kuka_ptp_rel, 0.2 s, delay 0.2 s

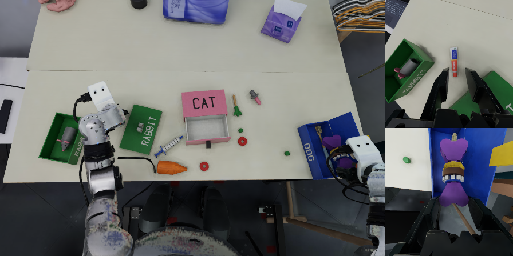R joints -75 -88 78 26 37 52 54, 280 -403 114, 22 -16 -96, 37 -90 23, 51. L joints -41 29 20 16 -75 71 83, 327 318 60, 33 47 -82, 66 -74 -15, 30. Camera 146 34 691, 27 2 -96, 19 -98 3

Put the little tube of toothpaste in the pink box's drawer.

R: GRIP(9.8)
L: PTP_REL {A1 -2.86, A2 1.72, A3 0.63, A4 6.63, A5 0.71, A6 -0.81, A7 -1.96}
L: GRIP(28.9)
